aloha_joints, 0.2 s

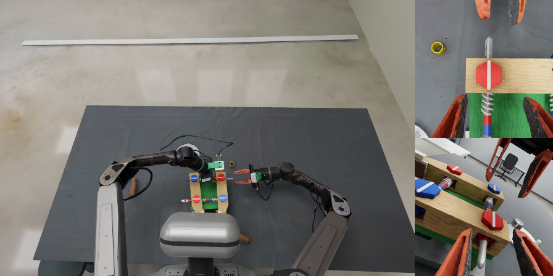R joints 14 134 -96 80 -53 -140, 439 -150 159, -7 99 -11, 88 12 46, 35. L joints -35 164 -82 3 59 8, 442 -43 186, 0 -50 -87, -100 -1 0, 49. Camera 52 -24 1212, 50 1 -87, -1 -100 -2
[-0.614, 2.863, -1.430, 0.050, 1.022, 0.137, 0.49, 0.245, 2.336, -1.675, 1.401, -0.926, -2.446, 0.36]

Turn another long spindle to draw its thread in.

[-0.619, 2.867, -1.432, 0.054, 1.022, 0.127, 0.50, 0.213, 2.359, -1.730, 1.440, -0.959, -2.479, 0.35]
